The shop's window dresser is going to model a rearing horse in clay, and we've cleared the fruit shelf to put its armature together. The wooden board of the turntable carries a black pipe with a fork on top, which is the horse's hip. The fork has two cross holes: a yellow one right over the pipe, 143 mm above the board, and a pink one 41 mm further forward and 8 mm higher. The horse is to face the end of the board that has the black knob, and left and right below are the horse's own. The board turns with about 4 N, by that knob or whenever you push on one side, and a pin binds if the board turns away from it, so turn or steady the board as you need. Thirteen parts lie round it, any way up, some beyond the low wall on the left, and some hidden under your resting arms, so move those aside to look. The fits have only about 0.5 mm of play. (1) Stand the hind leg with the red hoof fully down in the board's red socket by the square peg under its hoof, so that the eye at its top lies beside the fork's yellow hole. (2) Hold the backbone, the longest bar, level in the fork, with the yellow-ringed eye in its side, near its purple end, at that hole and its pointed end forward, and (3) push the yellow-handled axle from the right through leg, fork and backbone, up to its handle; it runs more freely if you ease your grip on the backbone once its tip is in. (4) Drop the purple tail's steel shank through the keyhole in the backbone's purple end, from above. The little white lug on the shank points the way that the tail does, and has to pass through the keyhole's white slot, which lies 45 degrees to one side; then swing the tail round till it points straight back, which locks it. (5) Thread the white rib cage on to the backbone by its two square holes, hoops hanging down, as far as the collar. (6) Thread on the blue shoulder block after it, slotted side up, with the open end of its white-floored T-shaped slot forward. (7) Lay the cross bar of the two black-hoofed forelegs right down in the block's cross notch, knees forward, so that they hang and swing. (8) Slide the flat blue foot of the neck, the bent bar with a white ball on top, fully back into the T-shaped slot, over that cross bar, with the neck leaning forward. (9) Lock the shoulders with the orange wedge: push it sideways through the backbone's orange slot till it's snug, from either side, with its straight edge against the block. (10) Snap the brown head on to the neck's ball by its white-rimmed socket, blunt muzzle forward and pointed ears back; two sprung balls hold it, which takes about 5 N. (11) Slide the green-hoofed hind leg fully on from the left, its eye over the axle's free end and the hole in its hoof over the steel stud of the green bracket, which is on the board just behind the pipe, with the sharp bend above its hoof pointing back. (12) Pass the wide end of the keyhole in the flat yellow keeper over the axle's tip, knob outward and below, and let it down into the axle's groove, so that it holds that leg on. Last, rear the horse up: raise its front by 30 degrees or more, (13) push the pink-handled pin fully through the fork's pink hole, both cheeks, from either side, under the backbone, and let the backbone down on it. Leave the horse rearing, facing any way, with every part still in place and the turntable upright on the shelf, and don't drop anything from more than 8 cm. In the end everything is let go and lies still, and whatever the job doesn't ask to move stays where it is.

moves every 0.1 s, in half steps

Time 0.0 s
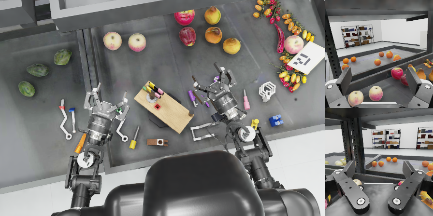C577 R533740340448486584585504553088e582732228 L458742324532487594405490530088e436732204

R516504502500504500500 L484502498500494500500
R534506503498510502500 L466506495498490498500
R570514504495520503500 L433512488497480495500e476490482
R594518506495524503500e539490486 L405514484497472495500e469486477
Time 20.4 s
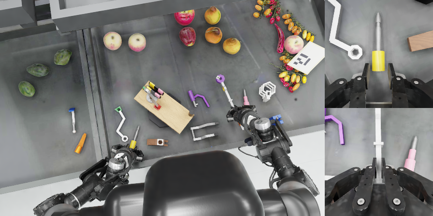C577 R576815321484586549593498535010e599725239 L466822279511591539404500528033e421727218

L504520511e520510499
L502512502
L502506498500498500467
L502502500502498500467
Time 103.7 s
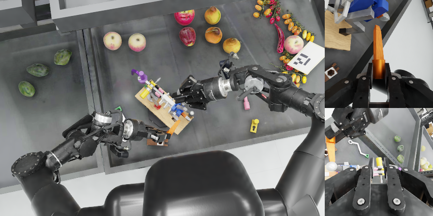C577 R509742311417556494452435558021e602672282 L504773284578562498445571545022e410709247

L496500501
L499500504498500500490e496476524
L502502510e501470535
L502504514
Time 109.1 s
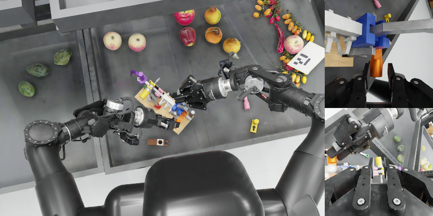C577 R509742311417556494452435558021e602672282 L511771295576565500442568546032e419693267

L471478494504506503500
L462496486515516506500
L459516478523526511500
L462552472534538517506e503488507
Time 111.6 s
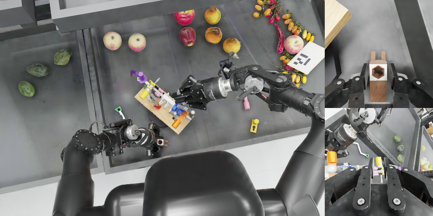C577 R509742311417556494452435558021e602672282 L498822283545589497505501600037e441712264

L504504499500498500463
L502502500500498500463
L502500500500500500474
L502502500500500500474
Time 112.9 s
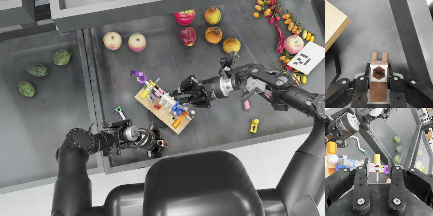C577 R511742312419558495446427542037e603671282 L498818281546589496506501600027e436709265

R511480510555468498500 L490414488509518495490
R513478510561462497500 L490394484515530494490e427428517
R515478510561462497500 L487380492527542494490e429416514
R513476510563462497500 L487372506540548492490
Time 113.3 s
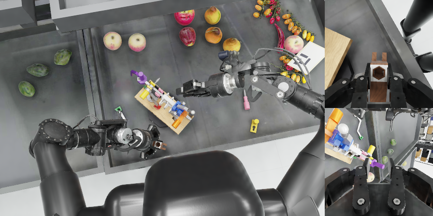C577 R514738315421562501439422489037e606669279 L496796278549587498530485594027e423694269

R515478510563464495500 L489372533553550494490
R515478510563464495500 L490374555561550495490
R515478510563462497500e523504481 L498380579567546498490
R515478510563462497500e523504481 L506386592571540497490
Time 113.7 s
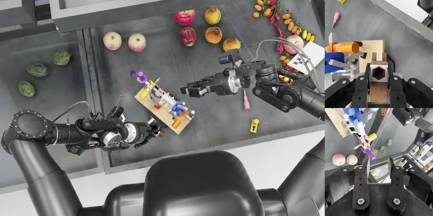C577 R518733318422562509446443438037e611668276 L496771290554582519558447562027e416675270

R515480508561464497500 L517392600573538497490e485446492
R515482506561464495500 L521396602573536499490e491458495
R515482508561462495500 L531400604573534501490
R515482508561462495500 L534404600574536503490
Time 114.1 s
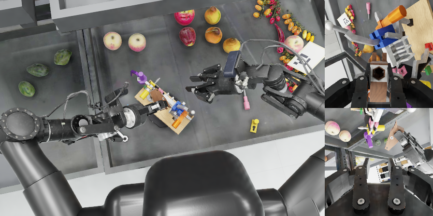C577 R521729321421559517467482407037e614666273 L501751310563564543568427508027e416666270

R517482511563462495500 L539414591574538507490
R517482509563462495500 L540422585571538511490
R515486506555468496500 L544432569569540514490
R513490506547472495500 L542440559568540516490e532494515
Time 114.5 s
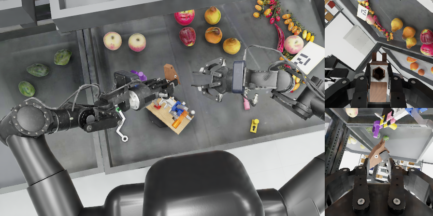C577 R524725323418553520493526404037e617665270 L509736326573545551568444452027e423662273

R510494503531480497500 L542456541566544520490e532498515
R509496505520488499500 L540468532563544524490
R506500501510496500500 L534486517560548529490
R502504500 L529494508558550533490
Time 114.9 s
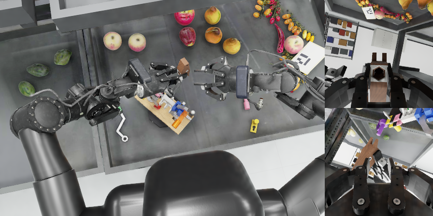C577 R525724324416551522500539408037e617665269 L517731331582538542550487414027e430660276

R501504496 L516510500555550537490
R500504498 L509518495553550538490
R500504498e495488505 L499524494543544537490e521496505
R500504498e493488505 L495524495535538534490e512498502
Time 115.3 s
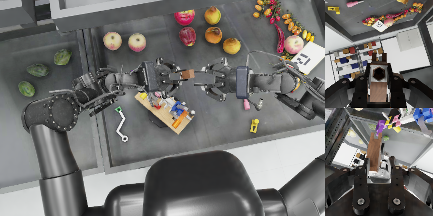C577 R525725324417551522500539408037e617664269 L518736329583549527514529405027e437658278

L492518499525524524490
L494514497516516517490
L498504500507508507490
Le492506499
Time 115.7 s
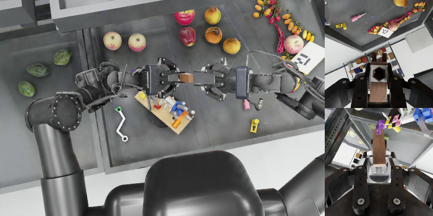C577 R525725324417551521500539408037e617664269 L516738329580555524501538408027e439658278

Le490506499
hold
hold
hold
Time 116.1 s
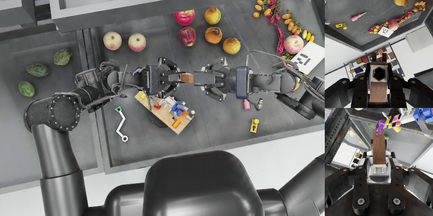C577 R525725324417551521500539408037e617664270 L517738329580554524502538408027e438658278

R498502502
R494506501
R487512504
R483516504502500500500
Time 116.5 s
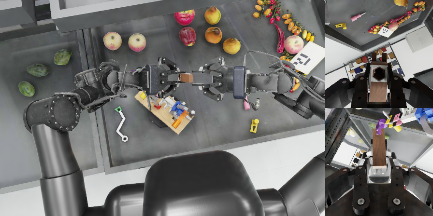C577 R523726324416550522500539408037e615664271 L517738329580554524502539408027e438658278

R479520505
R477522505
R479518505
R483516506
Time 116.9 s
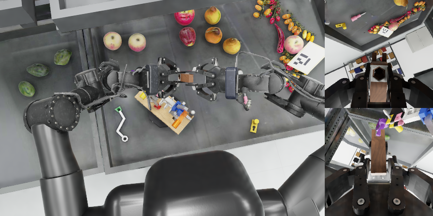C577 R518729325416550522500540408037e613667274 L517738329580554524502538408027e438658278

R489512504
R493510503
R500506502500502498463
R502504500500500498463e495492503
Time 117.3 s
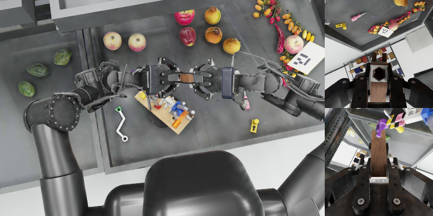C577 R517730326416550522500540408027e611667275 L517738329580554524502538408027e438658278

R502502500500500500474e495492503
R502502500500500498474
R502504500500500498474
hold
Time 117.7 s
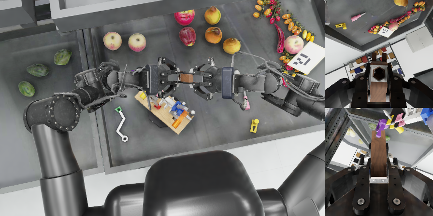C577 R517730326416550522500540408027e611667276 L517738329580554524502539408027e438658278

hold
hold
hold
L500500500500500500514
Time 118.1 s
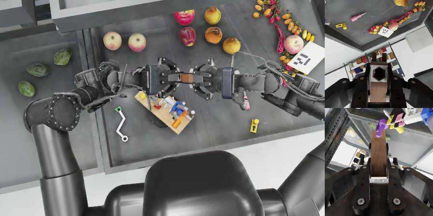C577 R517730326416550522500540408027e611666276 L517738329580555524502538408027e438658278

L500500500500500500512
L500498500500500500510
R498496500
R498496500
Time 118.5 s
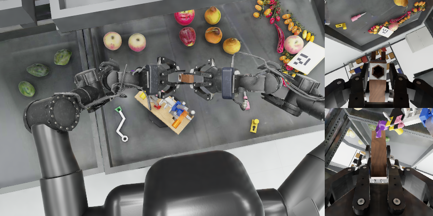C577 R517731326417551522500540408027e611666276 L517738329580554524502538408038e438658278

R498496500
hold
L494496499
L488492496
L475486492
L463482488500498500500
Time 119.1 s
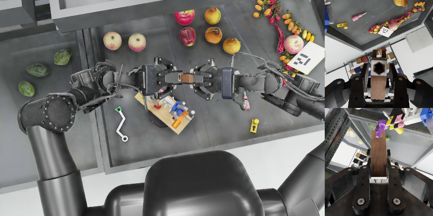C577 R517731326417551522500540408027e611667276 L513736328580555524502538408038e435656276

R497496495493504507490 L452496483494484499500e446486480
R494494489486510512490 L447510478488472500500e441490477
R489490476473518520490 L444540467476454496484
R487488468459524528490 L445562463472442496484
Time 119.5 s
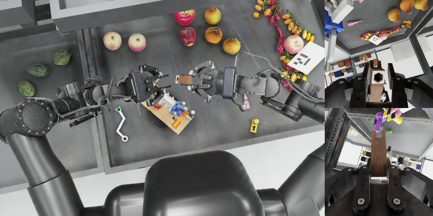C577 R515728323413544523487525404027e613668274 L502740324572557539528528408028e425655273

R488490458447530532490 L442584453466436499490
R491494454438534535490 L444590453464432499500
R496500449434532533490 L447590452464432497500
R502508448431532530490 L447590450464434495500
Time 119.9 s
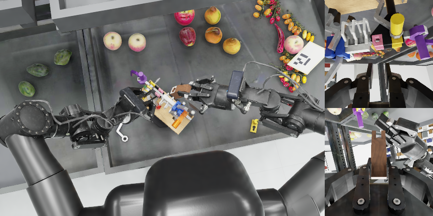C577 R513726314410533528463474411027e617671270 L489758317548568556571507430023e421663273

R506516446429530528490 L451590448466434495500
R507524442427528526490 L451590450466432497500
R509530441426528521490 L453590450464432497500
R509532439426526521490 L451590452466432495500
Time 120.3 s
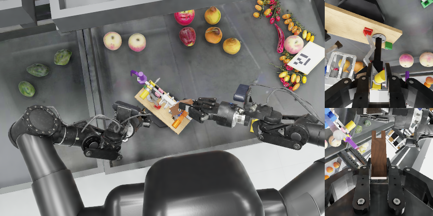C577 R514730303410532530457427448027e621675265 L477776307520581555597493475023e422677273

R507534438424524521490 L450588454466432495500
R507536436422524521490 L448590454466430497500e522550501
R507530440424522523490e514526474 L450586458468430497500e523548497
R507530442426522523490e512528472 L452586458468434497500
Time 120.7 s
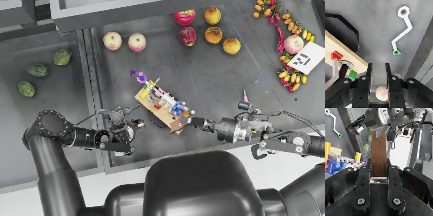C577 R516736291410533528467406504027e623679260 L465794298497592538595491529023e425688272

R505524452425524525490 L451586460468434497500
R505522456425524527490 L451588460470436498500
R507516469429526530490 L460578468476450496500e516544486
R509516477430528532490 L470570473482460497500e523532493
